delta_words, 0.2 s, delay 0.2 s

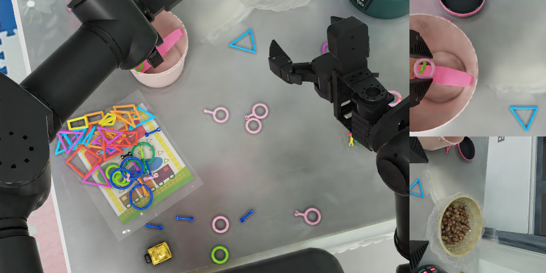R 167 884 384, -32 58 75, 92 1 39, 108. L -118 1027 402, 1 99 17, 62 13 -77, 31. Camera 1110, 0 98 21, 100 0 0

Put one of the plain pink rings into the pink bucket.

L right 1 down 11 tipright 1 open 11
